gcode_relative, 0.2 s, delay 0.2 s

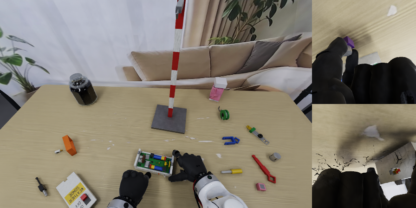R 366 -93 10, 14 70 -70, -98 20 0, 71, tips -16 -94 213, 2 -189 207, -4 -128 129, 4 -129 100, 23 -132 101. L 290 49 19, 1 -26 -97, 100 1 1, 12, tips -7 151 190, 1 160 180, -21 139 96, -6 135 87, 10 128 81. Camera 161 -12 621, 68 1 -74, 0 -100 -1

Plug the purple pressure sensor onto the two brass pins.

T1 G91 G1 X0.0 Y0.0 Z0.0 A0.0 B0.0 C0.0 S88.3
T1 M100 (thumb) -8.6 7.9 -0.5
T1 M100 (index) -10.2 -12.7 1.5
T2 G91 G1 X0.0 Y0.0 Z0.0 A0.0 B0.0 C0.0 S0.0
